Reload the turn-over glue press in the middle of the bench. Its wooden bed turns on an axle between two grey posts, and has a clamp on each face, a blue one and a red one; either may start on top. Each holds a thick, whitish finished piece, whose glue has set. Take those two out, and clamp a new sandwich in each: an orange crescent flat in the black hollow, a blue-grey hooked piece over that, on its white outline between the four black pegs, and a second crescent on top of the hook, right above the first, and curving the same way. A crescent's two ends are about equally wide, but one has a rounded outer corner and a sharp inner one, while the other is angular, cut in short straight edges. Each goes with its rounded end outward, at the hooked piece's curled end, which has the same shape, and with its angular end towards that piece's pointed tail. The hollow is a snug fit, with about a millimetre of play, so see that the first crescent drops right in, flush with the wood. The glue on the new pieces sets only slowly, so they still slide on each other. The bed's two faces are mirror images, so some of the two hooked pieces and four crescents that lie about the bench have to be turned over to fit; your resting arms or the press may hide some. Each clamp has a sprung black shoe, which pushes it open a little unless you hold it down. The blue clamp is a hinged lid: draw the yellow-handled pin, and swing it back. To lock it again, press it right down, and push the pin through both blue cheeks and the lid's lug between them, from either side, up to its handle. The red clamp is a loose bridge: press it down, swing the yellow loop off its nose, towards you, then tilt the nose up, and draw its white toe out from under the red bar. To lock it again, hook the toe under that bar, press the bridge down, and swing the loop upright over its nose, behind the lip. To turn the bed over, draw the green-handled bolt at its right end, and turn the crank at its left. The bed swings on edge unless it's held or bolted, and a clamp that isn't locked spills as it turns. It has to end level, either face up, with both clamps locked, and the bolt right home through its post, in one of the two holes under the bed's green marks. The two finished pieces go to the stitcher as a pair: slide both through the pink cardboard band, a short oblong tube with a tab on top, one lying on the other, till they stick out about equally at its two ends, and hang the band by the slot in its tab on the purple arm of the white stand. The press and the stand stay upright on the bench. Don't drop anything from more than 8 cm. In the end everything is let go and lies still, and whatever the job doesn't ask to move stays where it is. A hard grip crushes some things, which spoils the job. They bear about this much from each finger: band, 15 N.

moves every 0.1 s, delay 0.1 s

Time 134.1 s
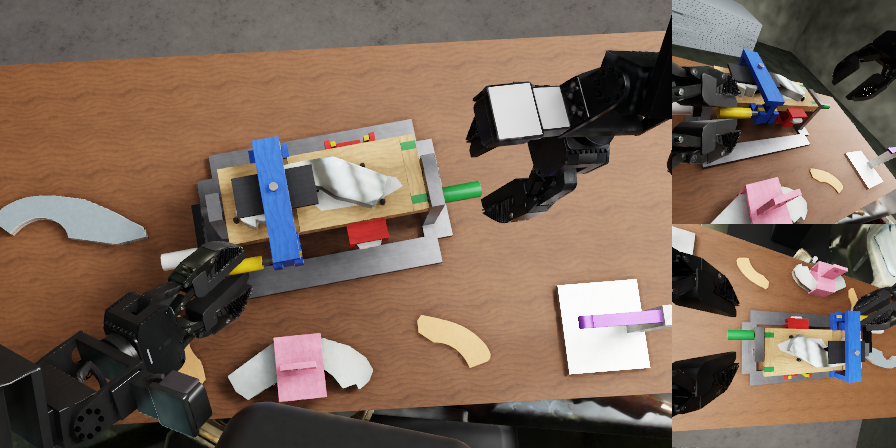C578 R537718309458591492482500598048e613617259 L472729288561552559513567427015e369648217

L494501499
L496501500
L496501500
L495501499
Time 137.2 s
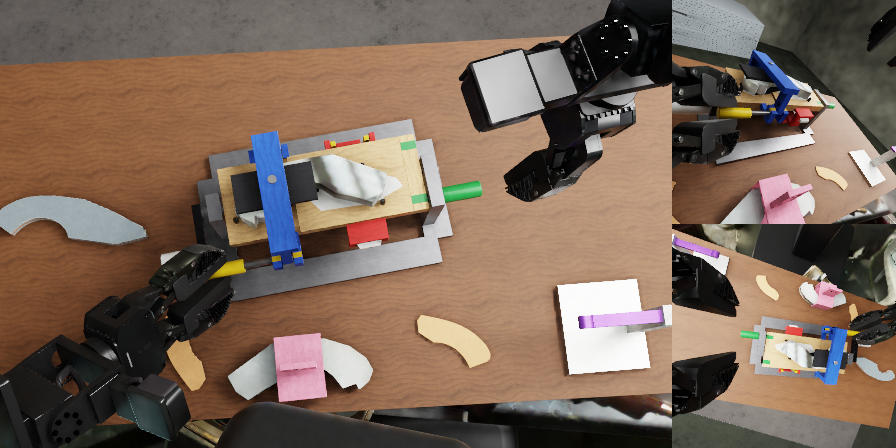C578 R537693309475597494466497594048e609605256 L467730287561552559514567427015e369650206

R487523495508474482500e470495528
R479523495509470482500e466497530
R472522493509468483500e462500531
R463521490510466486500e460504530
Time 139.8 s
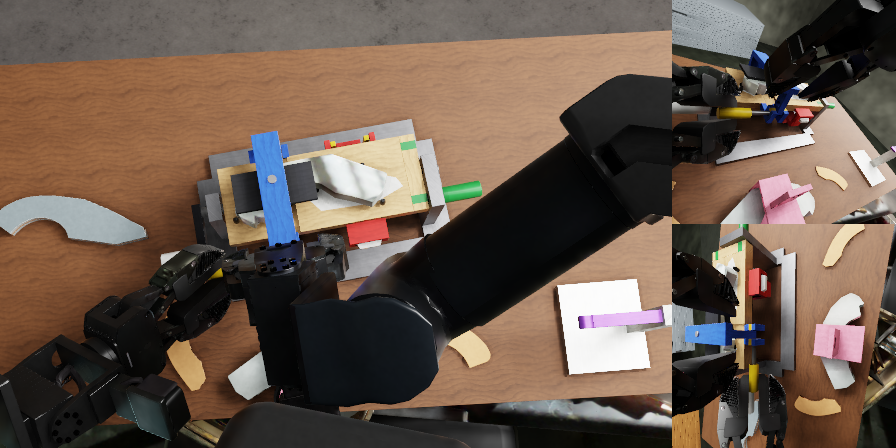C578 R484719290493592538402500481048e561620287 L467730287561552559514567427015e369650206

R500501502500500500475
R500501500500500500481
R500500500500500500492
R500500500500501500494
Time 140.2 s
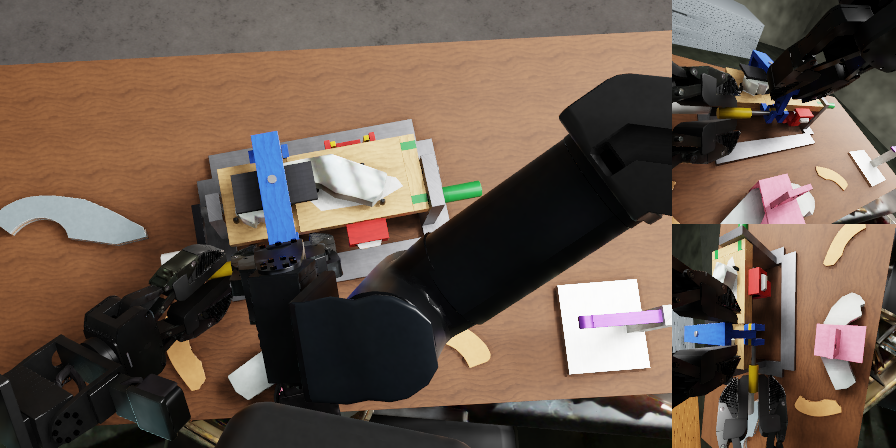C578 R484720291493592538402500481030e561620287 L467730287561552559514567427015e369650206

R500500500500501500494
R500500500500500500494
R499484510500500500504
R497468520
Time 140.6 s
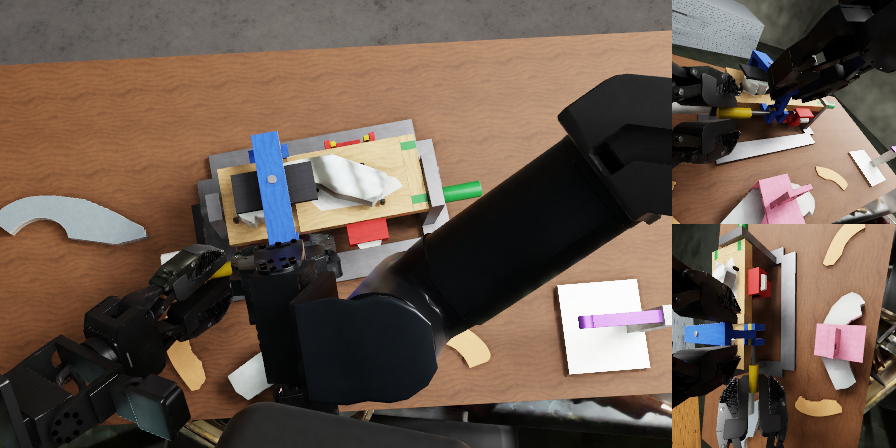C578 R484719291493593537402500482030e562620287 L467730287561552559514567427015e369650206

R494461531e517488495
R493464537e513492496
R493472538
R493477538
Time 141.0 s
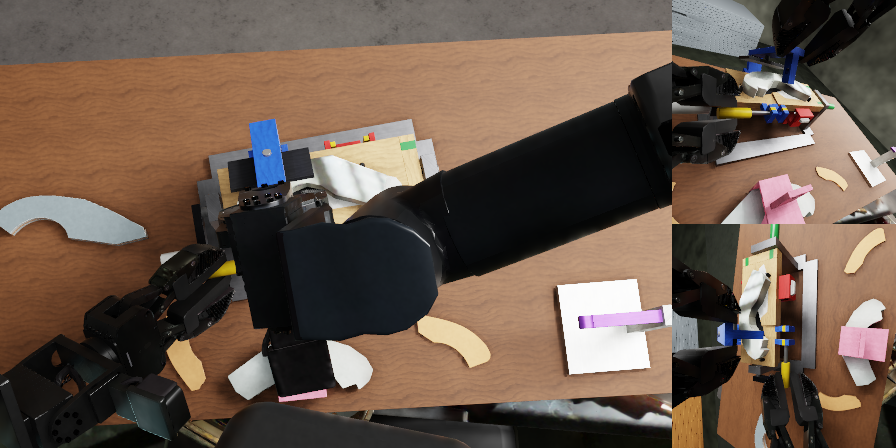C578 R482706301494593537402501481030e566616286 L467729287561552560514567427015e369650206

R495483531
R495488532
R494491535
R495492532
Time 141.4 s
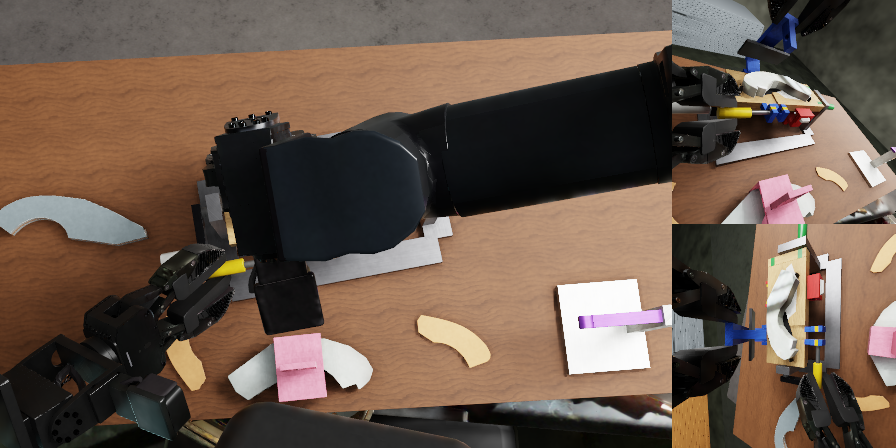C578 R480700314493593537402500481030e566614285 L467729287561552560514567427015e369650206

R495497532
R494501535e490512505
R495502532e491514505
R495507530
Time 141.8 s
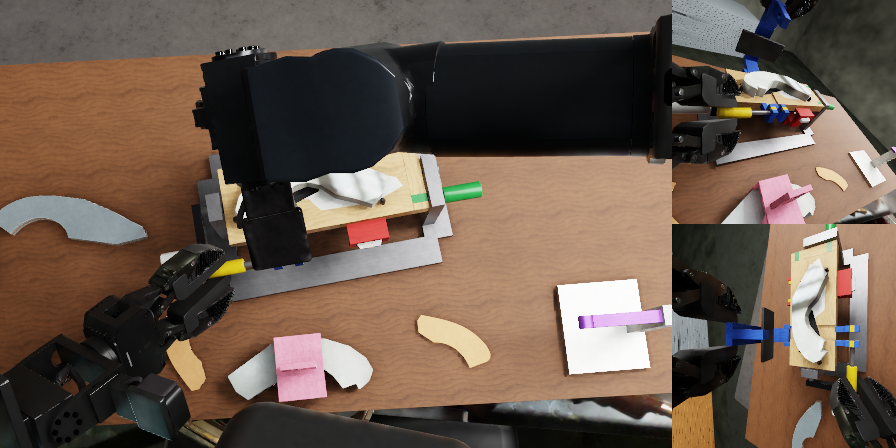C578 R478700327493592538402500481030e562617286 L467729287561552560514567427015e369650206

R495511533
R495511529
R496515527
R496519529
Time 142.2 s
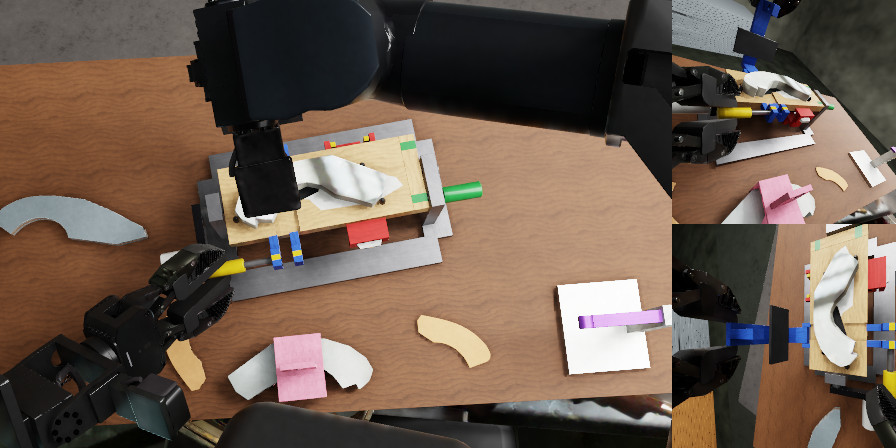C578 R475703338493592538402500482030e557621288 L467729287561552560514567427015e369650206

R496518525e486522504
R499510513500501500520e493516503
R500503503499501500520
R499499500500500500515
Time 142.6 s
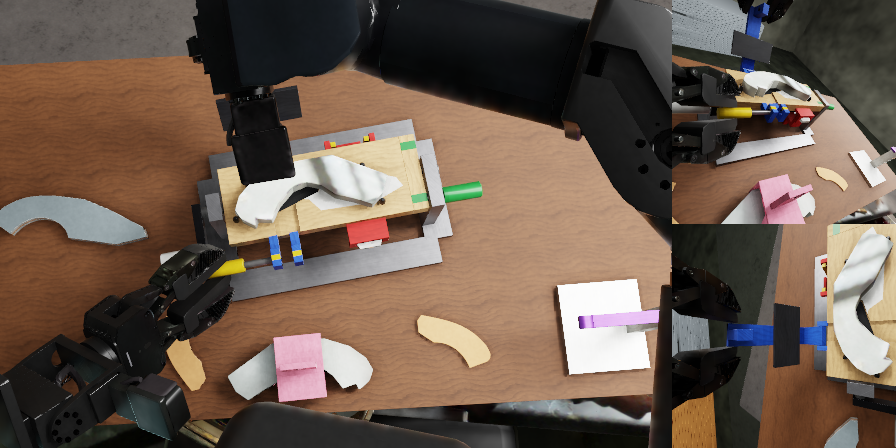C578 R475709346494592538402501482038e553627289 L467729287561552560514567427015e369650206

R498499500500500500507
hold
hold
hold
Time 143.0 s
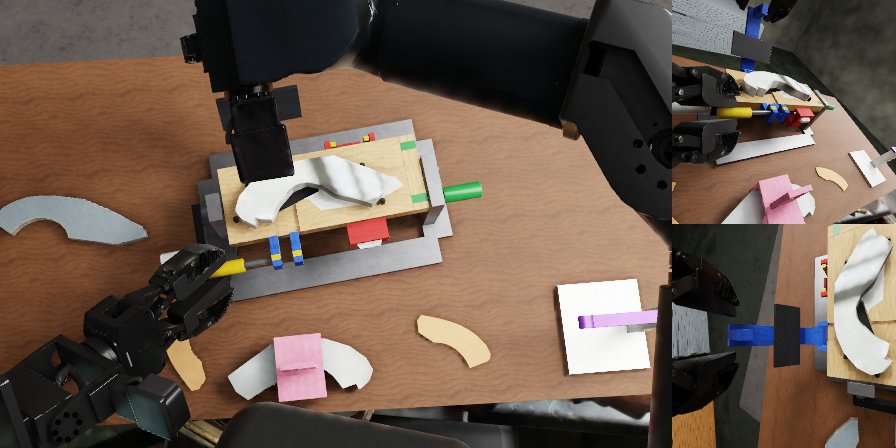C578 R474709346494592538402501482049e552627289 L467729287561552560514567427015e369650206

hold
R500492497
R501484494
R501479494
R502480495
R504473487e516493499
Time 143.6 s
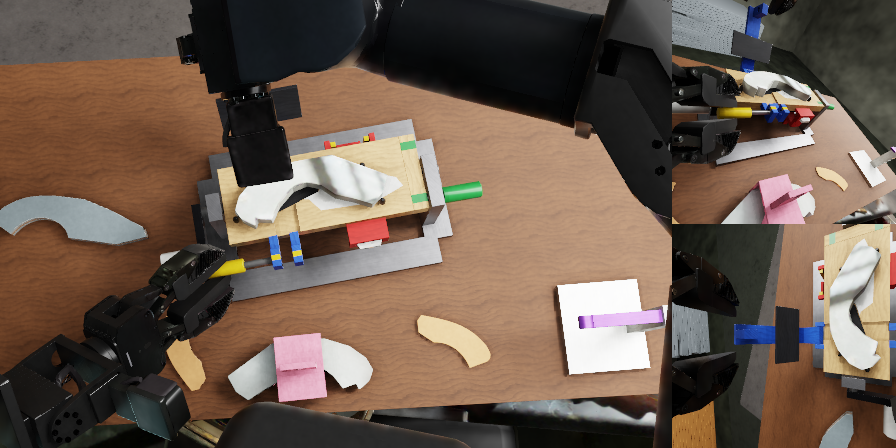C578 R475703343494593537402501482049e554624288 L467729287561552560514567427015e369650206

R507465480e521490497
R505461474
R507460473
R504475485
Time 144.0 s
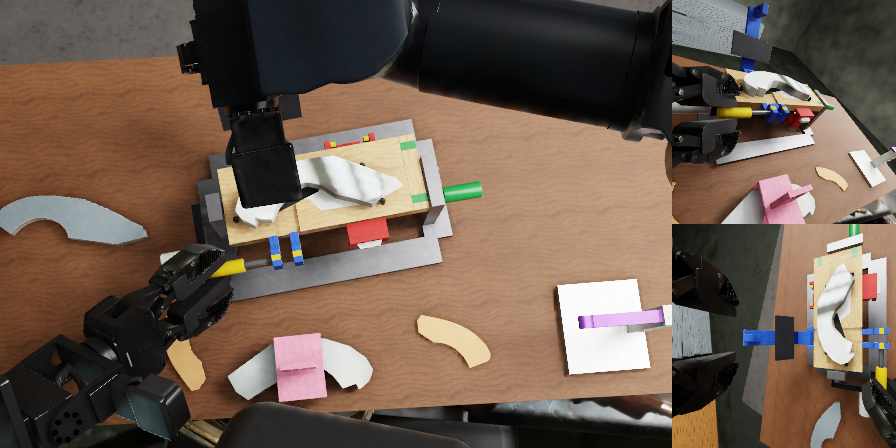C578 R478690335494593537402501483049e561620287 L467729287561552560514567427015e369650206

R501491496
hold
hold
hold
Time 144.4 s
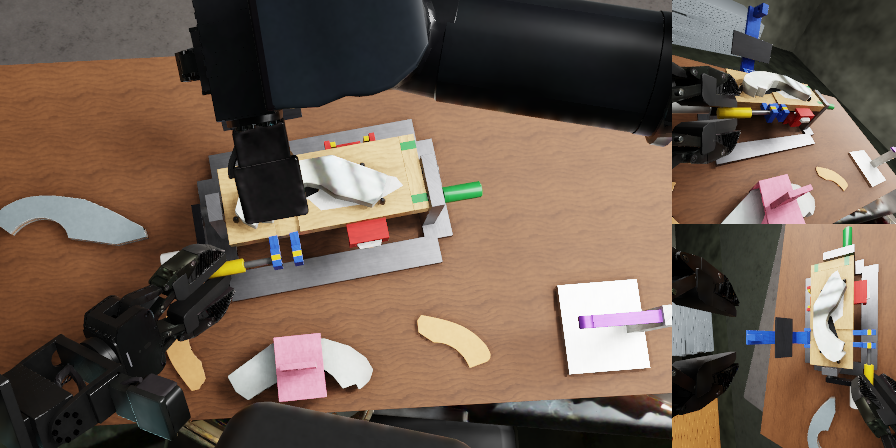C578 R478686332494593537402501482049e563617286 L467730287561552560514567427015e369650206

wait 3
L502499500
L504498499
L505497499
L506497500
L506498500
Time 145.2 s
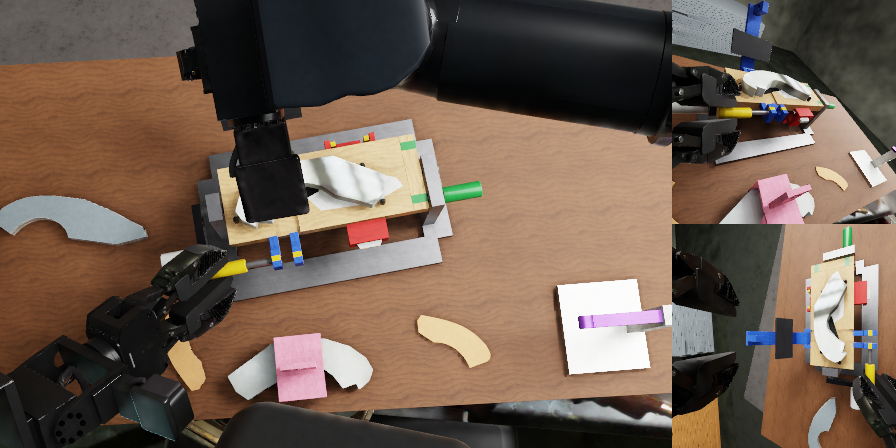C578 R478686332494593537402501482049e563617286 L467730287560553560514567427015e368649207

L506498500
L506498501
L506498501
L506498501
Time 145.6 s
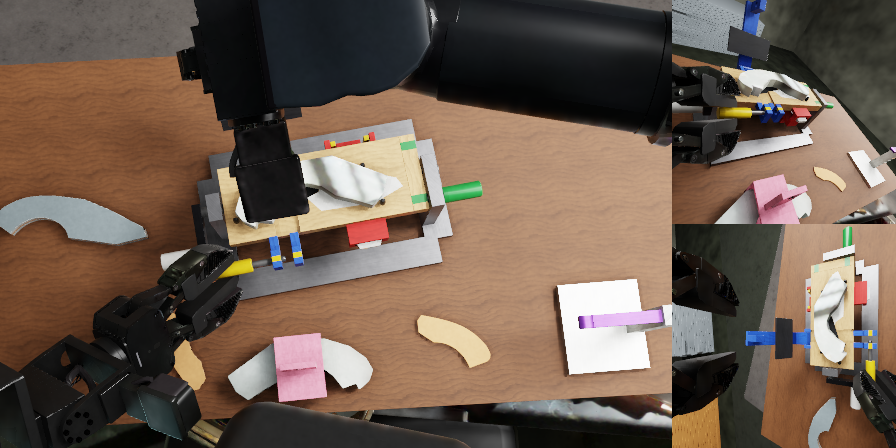C578 R478686332494593537402501482049e563617286 L469730287561553560514567427015e368649211

L506498501
L506498501
L505498501
L505498501
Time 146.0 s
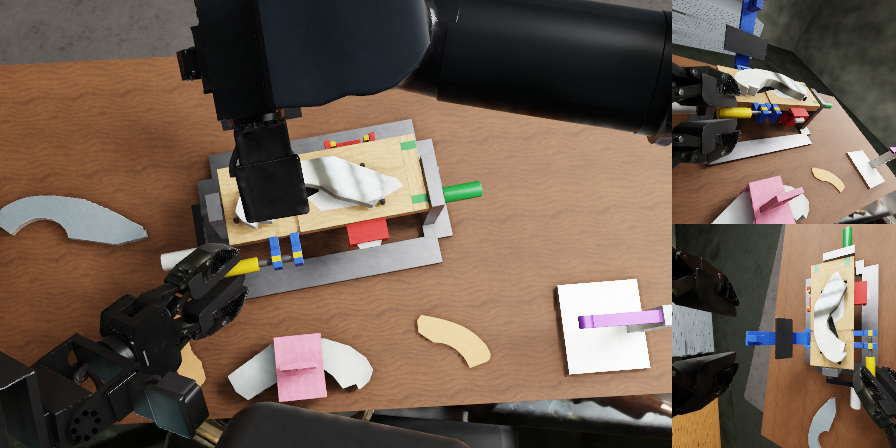C578 R478686332494593537402501482049e563617286 L471730287561553560514567427015e369648216

L506498501
L506498501
L506498501
L506498501
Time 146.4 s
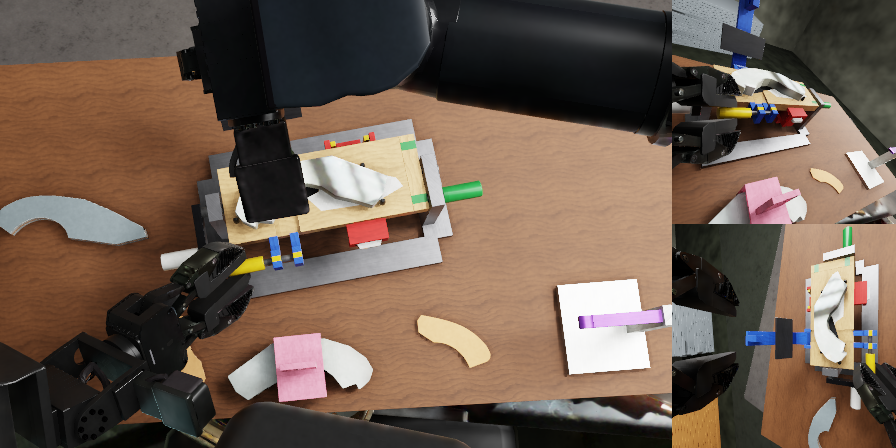C578 R478686332494593537402501482049e563617286 L472730288561553560514567427015e369647220

L506498501
L506498501
L505498501
L504498501
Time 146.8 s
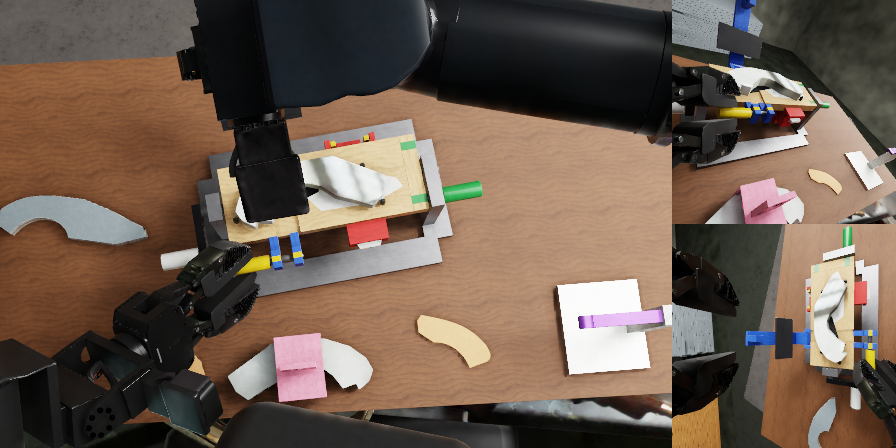C578 R478686332494593537402501482049e563617286 L474730288561553560514567427015e370647223

L502498501
L502498500
L501498500
L501498500
L501499500
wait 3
L501499500500500500517
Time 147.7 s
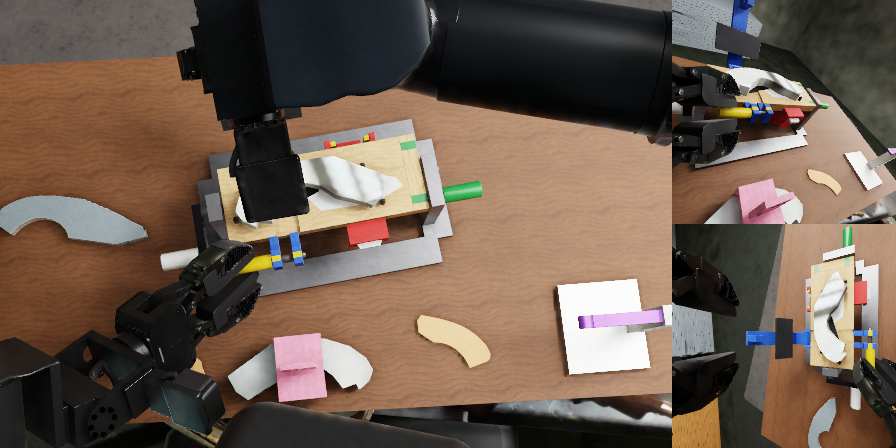C578 R478686332494593537402501482049e563617286 L474729288561553560514567427015e370646224

L501499500500500500517
L500500501501500500513
L498501502501500501506
L498501501
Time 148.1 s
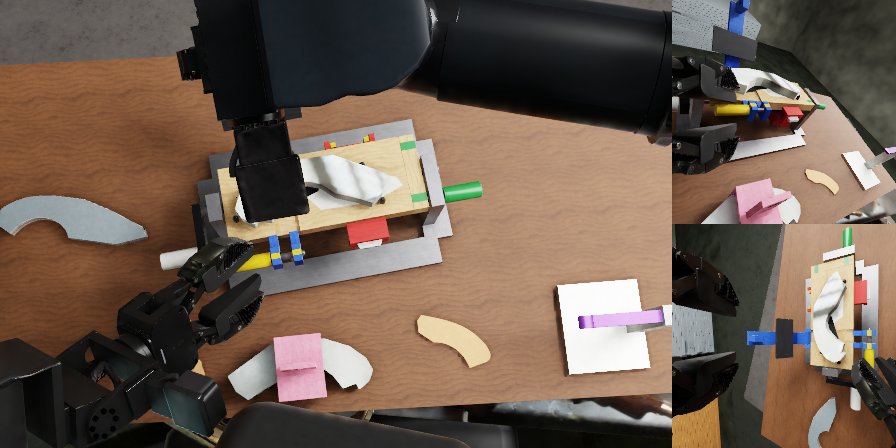C578 R478686332494593537402501482049e563617286 L475729288561552559514567427030e370646225

hold
hold
hold
L494495495
L489490490
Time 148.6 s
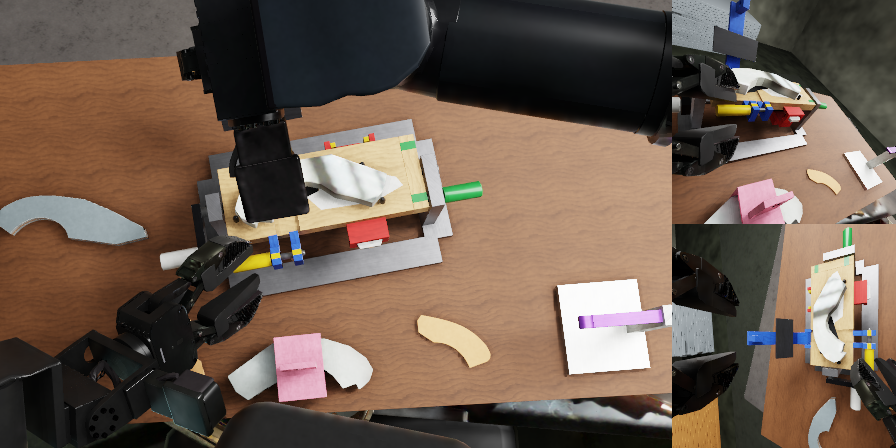C578 R478686332494593537402501482049e563617286 L474729288561553559513567427031e370647222

L492477497
L497467505
L502454515502499499509
L504449520502499499509
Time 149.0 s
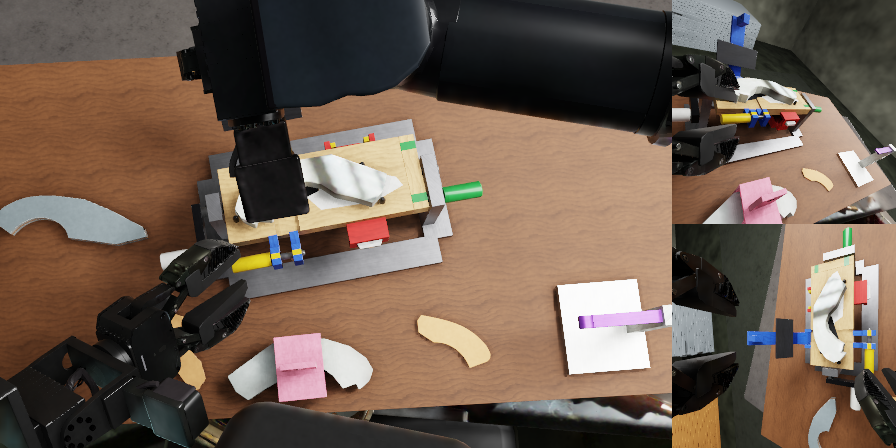C578 R478686332494593537402501482049e563617286 L472720286561554558513566426032e369650205

L506445522502500500511
L506445522502500500507
L507444522503500500510
L507445522503501500507
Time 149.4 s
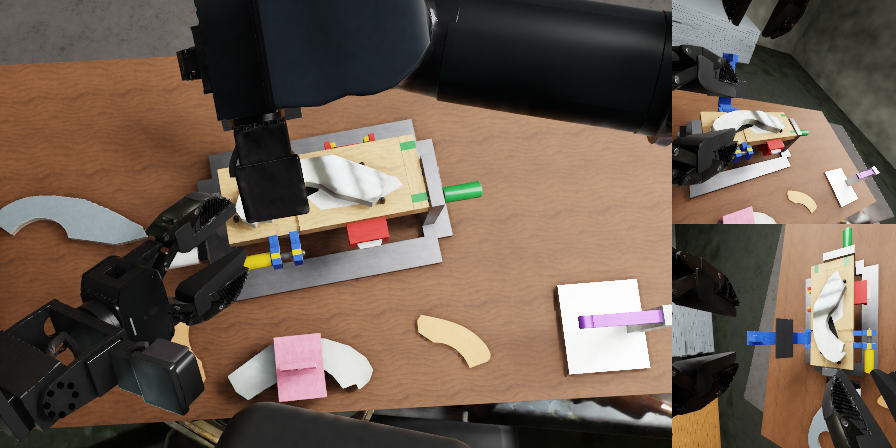C578 R478686332494593537402501482049e563617286 L474700294561554559514565426044e368648206

L504465514503501501505
L500485507
L500498501
hold
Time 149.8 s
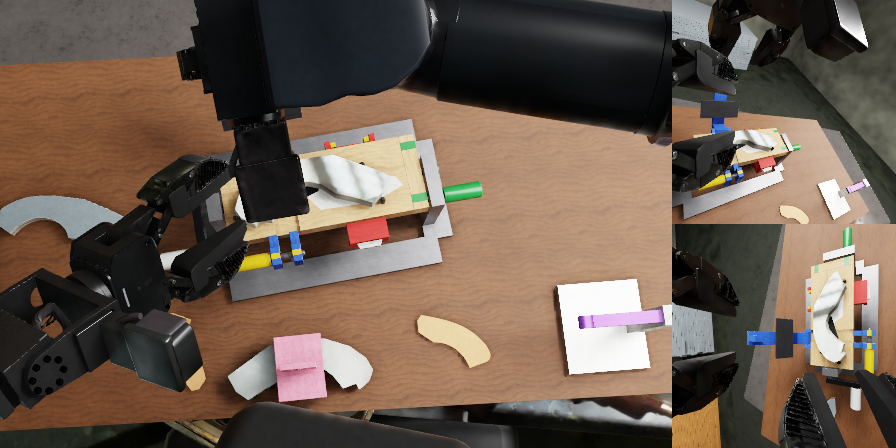C578 R478686332494593537402501482049e563617286 L476689298561553560513567427049e368643212

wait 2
L495504502497500501500e500500500
L482517505491499504500e500500499
L467528508485497506500e500500497
L458531507481496506500e500499496
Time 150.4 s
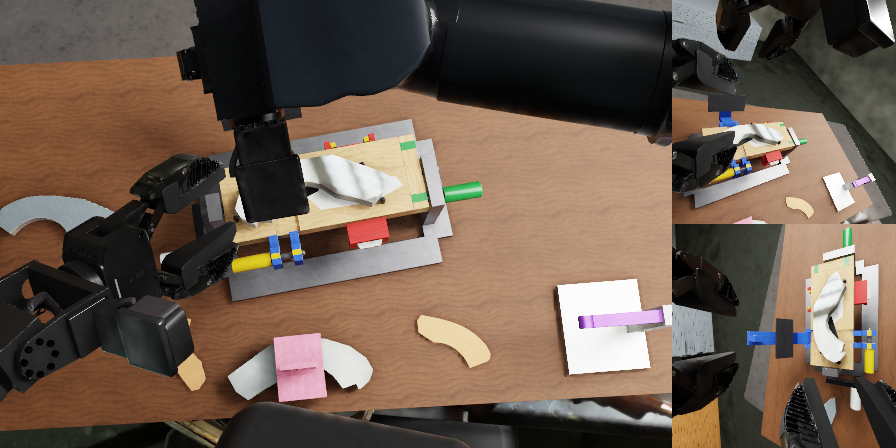C578 R478686332494593537402501482049e563617286 L471694298558560554511561421049e368643212

L460526504482497504500e500499496
L472516502488497502500e500499497
L488506500495498501500e500499499
L497502499
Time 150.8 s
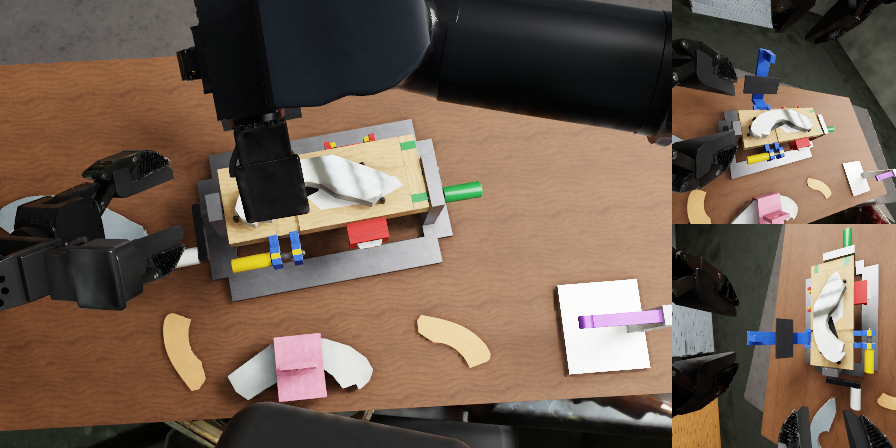C578 R478686332494593537402501482049e563617286 L458702300553573543511544411049e368643211

hold
hold
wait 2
R500505497498500502500e504503501
R501519486491502507500e513511502
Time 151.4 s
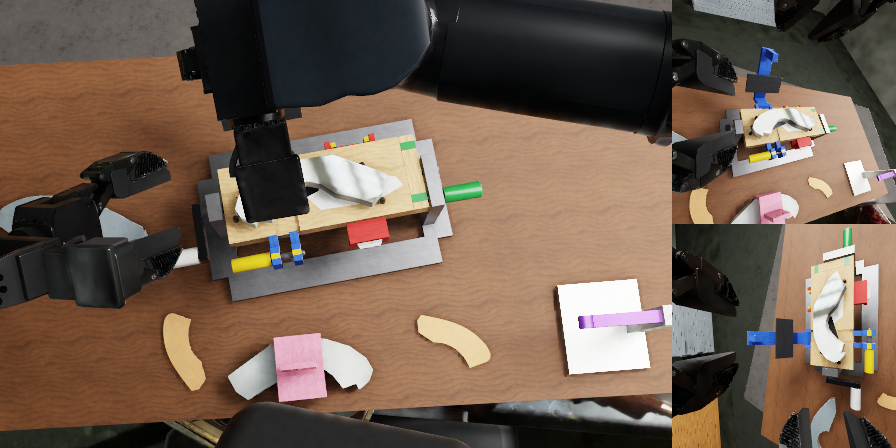C578 R478686332493593537402500482049e565618286 L457703299552574542511543410049e368643211

R502537470482504513500e525523502
R505550455474507517500e537533501
R506555442468512521500e546542496
R506553433465517524500e553548488
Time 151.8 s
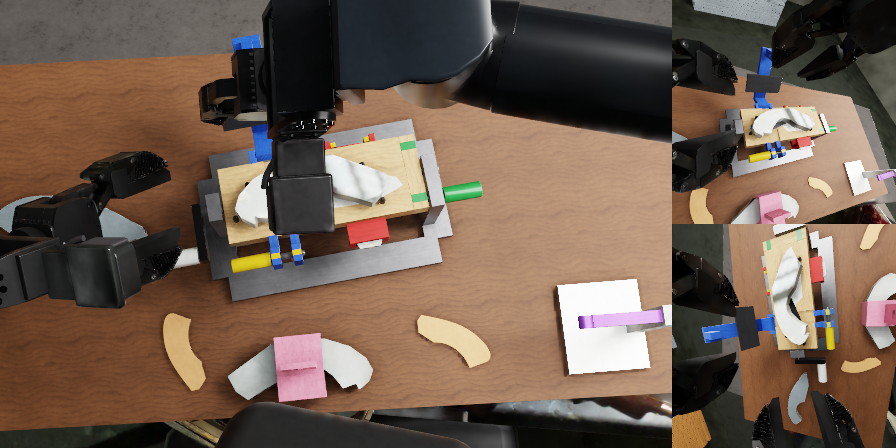C578 R479700318475596511403475495049e576627286 L457703299552574542511543410049e368643211

R508546428463521525500e558550478
R510537428462526524500e558549468
R513530433462530521500e556544459
R517525439464532517500e552536452
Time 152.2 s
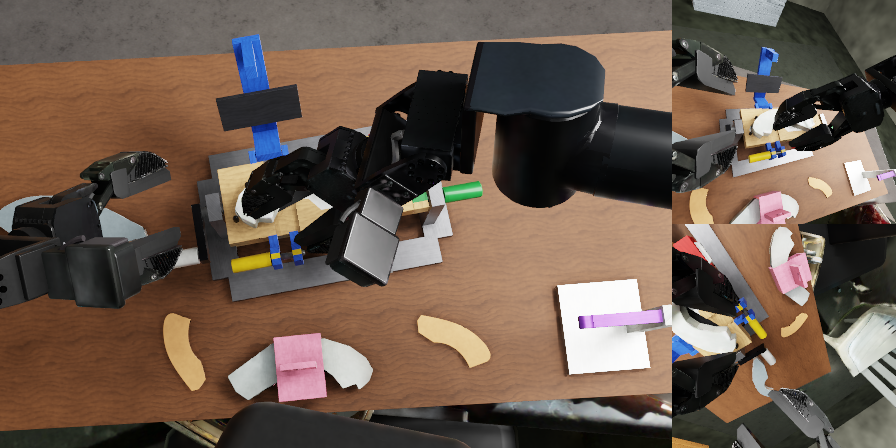C578 R482716292439576479426453547049e599645276 L457703299552574542511543410049e368643211

R521522447467532512500e546527448
R523520453470531507500e539517448
R523518459474528503500e531509452
R521515465479523501500e524503459
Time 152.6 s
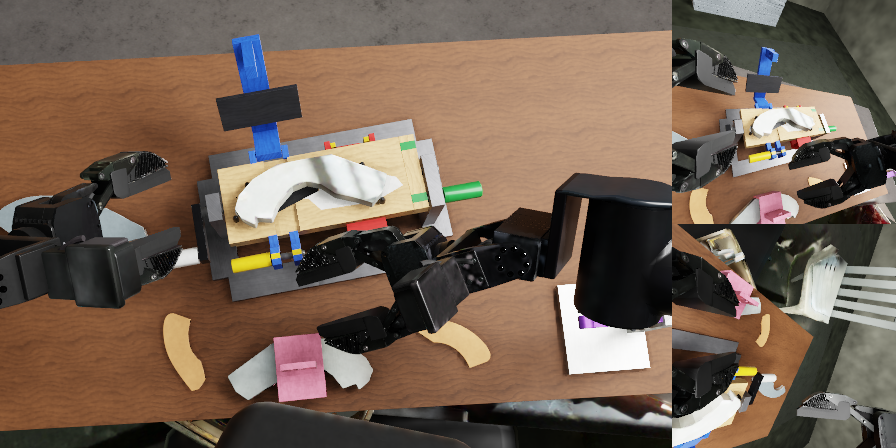C578 R491725273418556485467476591049e618655256 L457703299553574542511543410049e368643211

R517511473485517500500e516500469
R510507482491510499500e509499481
R503503491496503500500e503500493
R500500498
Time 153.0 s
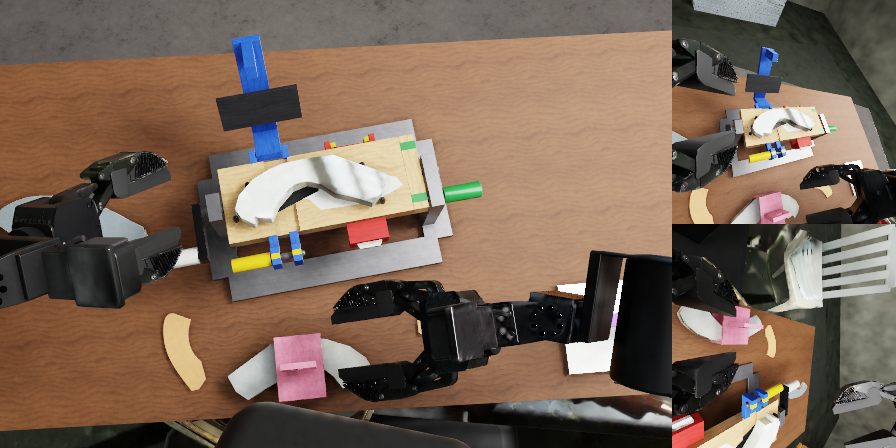C578 R497729264416554492487494599049e624655244 L457703299553574542511543410049e368643211

hold
hold
hold
R502506496498502498500e500500499
R507516489496504496500e501501497
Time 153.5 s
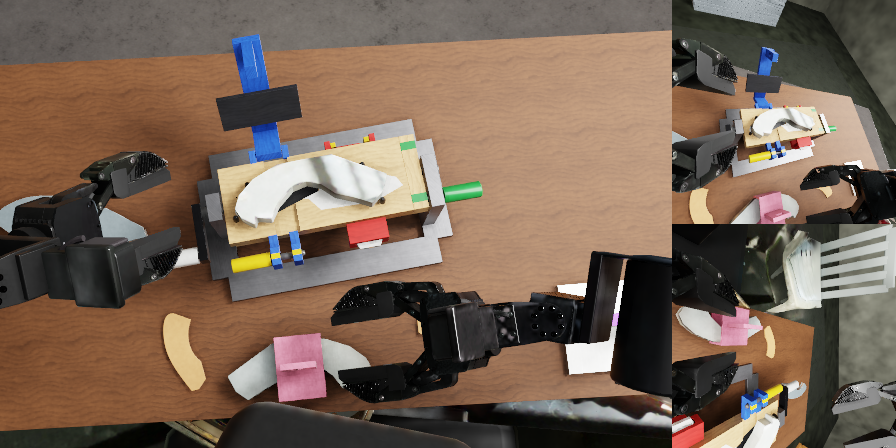C578 R497729264416554492488495599049e624656244 L457703299553574542511543410049e368643211

R508517485495503496500e501501496
R504510490497502497500e501501498
R500502498
hold
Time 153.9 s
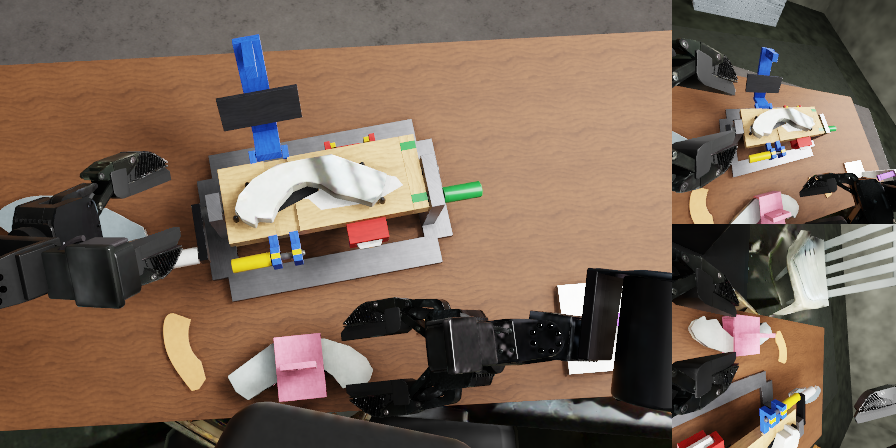C578 R500734260419558493491500600049e625656243 L457703299553574542511543410049e368643211

hold
hold
R495502500500500500486
R491505500500499500486
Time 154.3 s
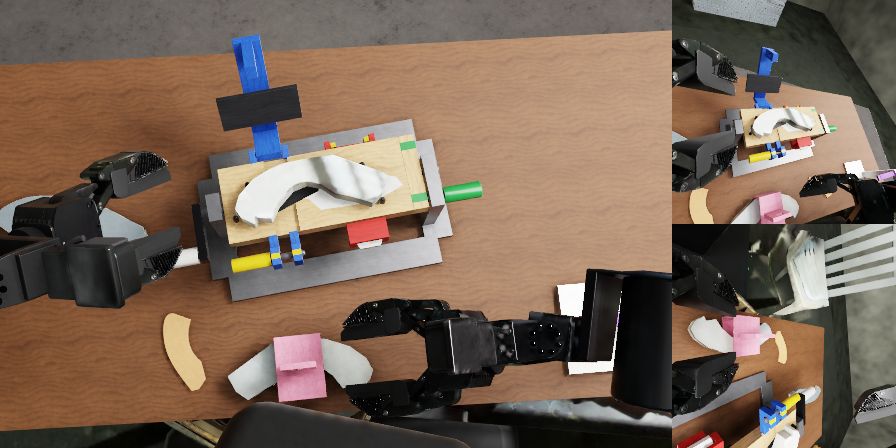C578 R499734260419558493491500600048e624656243 L457703299553574542511543410049e368643211

R490507499500499501475
R490507500500500500481
R489508499500500500485
R489507499500500500492
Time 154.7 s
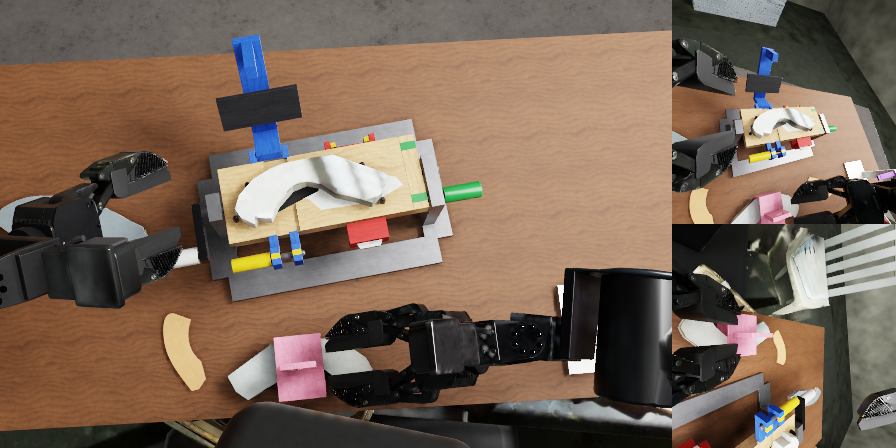C578 R495737260418557493491500600024e622659247 L457703299553574542511543410049e368643211

R493506500
R494504499
R494504500
R494504500
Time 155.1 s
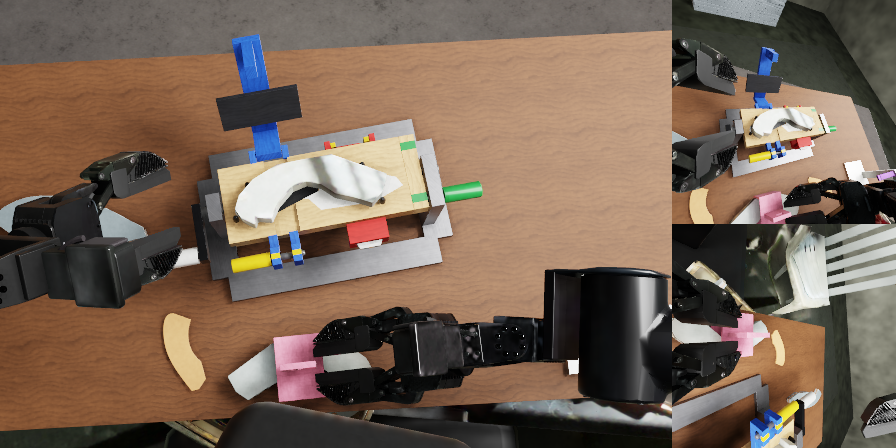C578 R492739260418557493491500600019e620662250 L457703299553574542511543410049e368643211

R494505500
R496503500
R497502500
R496503500
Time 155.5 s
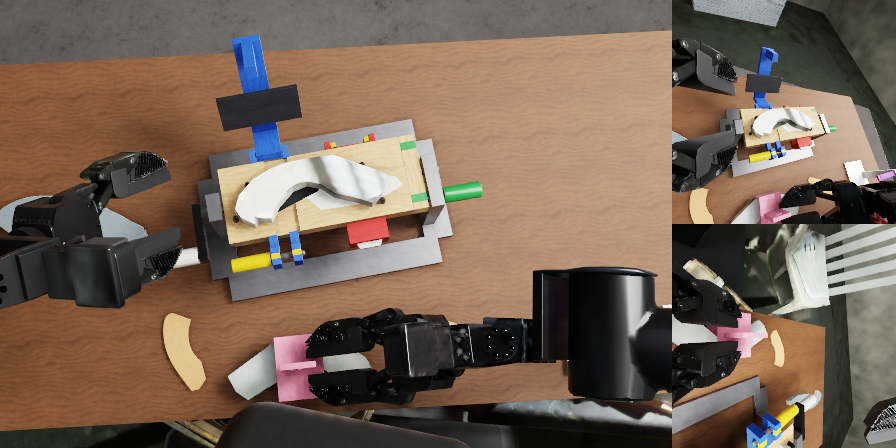C578 R490740260418557493491500600019e618663252 L457703299553574542511543410049e368643211

R497502500500499500488
R499500500500499500488
R500500501500500500492
hold
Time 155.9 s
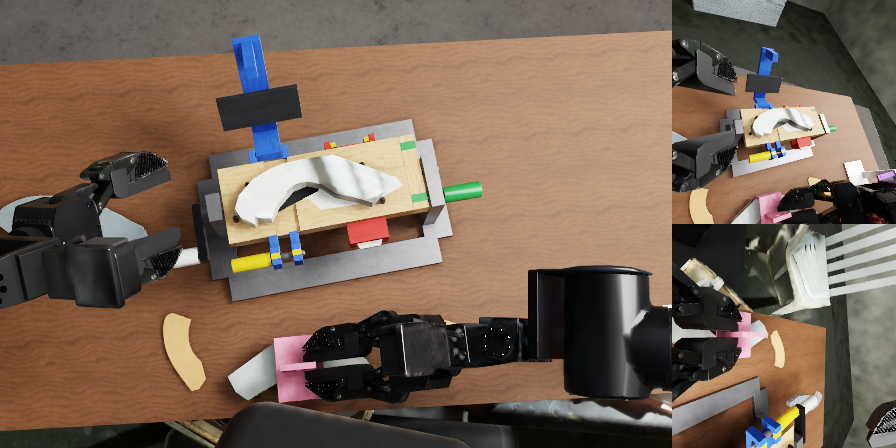C578 R490741260419558492490500600008e617664252 L457703299553574542511543410049e368643211

hold
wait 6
L499502502499500500500e500498505
L498509507495498502500e501492519
L499517512490497503500e504486538
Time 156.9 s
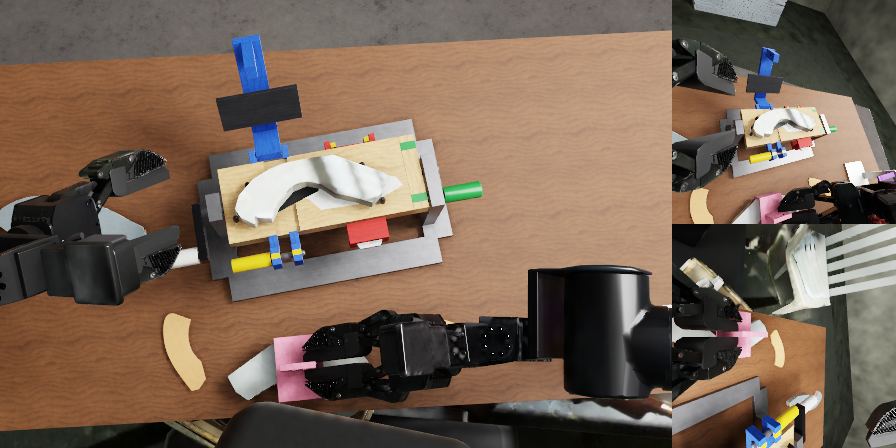C578 R490741260419558492490500600007e617664252 L457703300552575541512541410049e368642214

L505521517487496503500e509485552
L514523518485496503500e515488562
L529523513484497502500e523495566
L540521507484498500500e528503563
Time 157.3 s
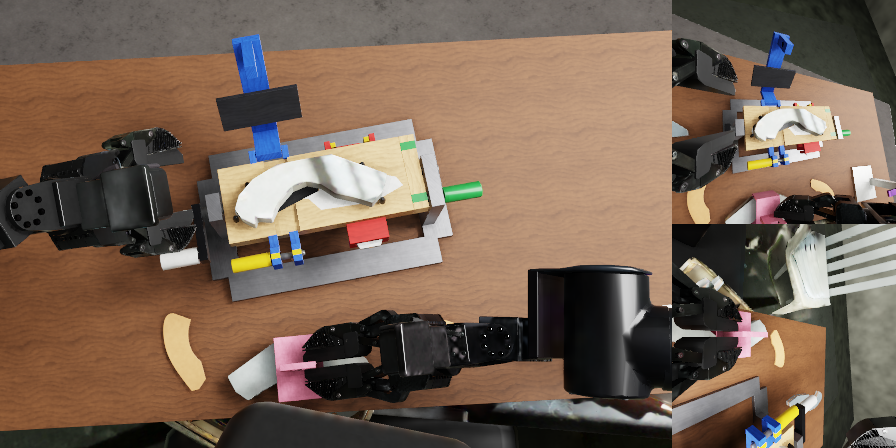C578 R490741260419558492490500600007e617664252 L461712306547584528516523404049e373637234

L546517500485499498500e530509554
L542512495488500497500e526511541
L529506495492500498500e518508524
L512503498497500500500e508504511
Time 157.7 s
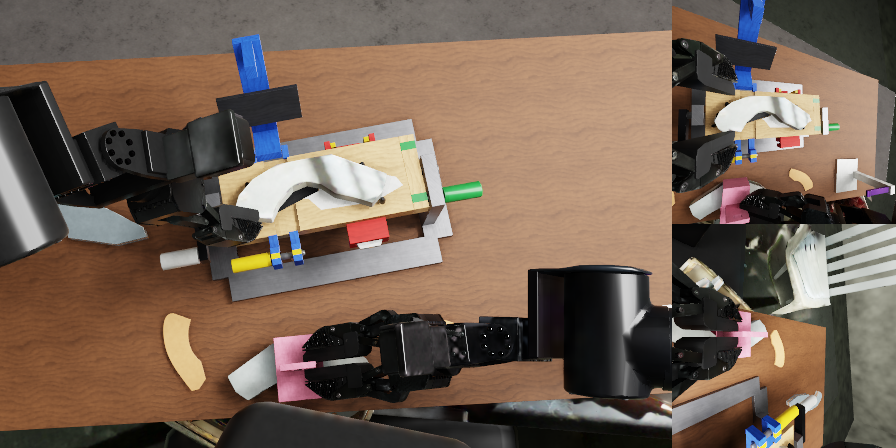C578 R490741260419558492490500600007e617664252 L477718306549586512518504402049e382640253

L503501500
L500500500
hold
hold
L500506500499500500514
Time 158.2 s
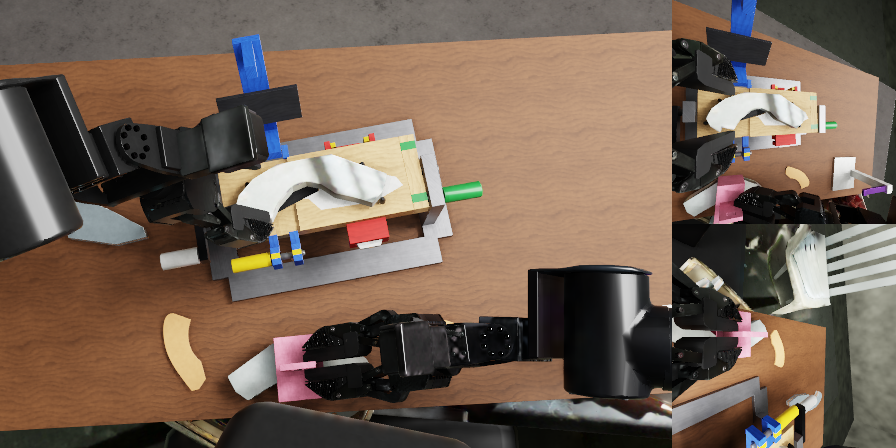C578 R490741260419558492490500600007e617664252 L479718306549587511518502402049e384641255

L500512500497500499514
L499512499497500499511
L499512499497500500511
L500514499497500500508
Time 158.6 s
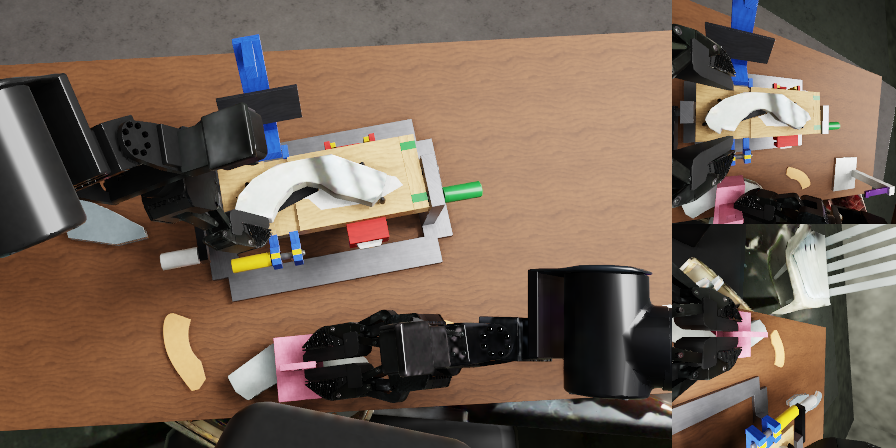C578 R490741260419558492490500600007e617664252 L478722306549586509518500402063e385642256

L500511499498500500505
L499511498497501500500
L500513499497501499500
L499511499
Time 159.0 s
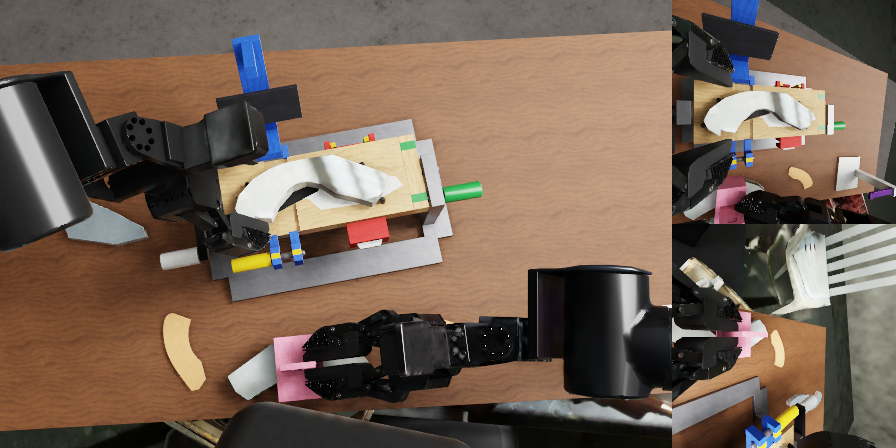C578 R490741260419558492490500600007e617664252 L479726307550586506518497402069e386644257

L499507498
L500505499498500500500
L500504499498500500471
L500502499499500500471
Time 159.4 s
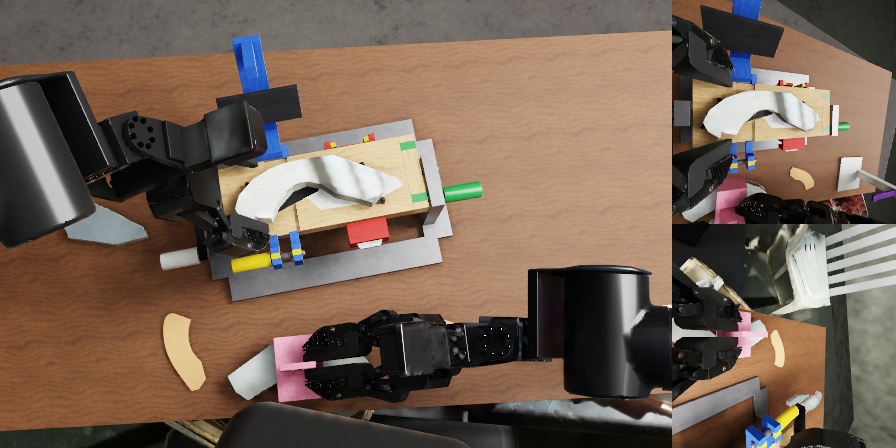C578 R490741260419558492490500600007e617664252 L478729307550586504518495402067e386645257

L500501498500500500477
L499502501501500501487
L499502501500500500488
L499502501500500500488
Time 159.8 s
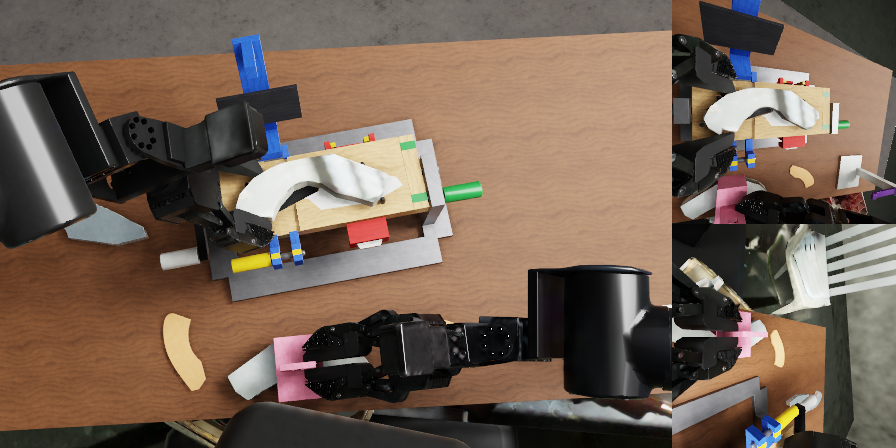C578 R490741260419558492490500600007e617664252 L479729306550586503517494402053e386645257

L499493501
L499485500
L494472493
L488464485
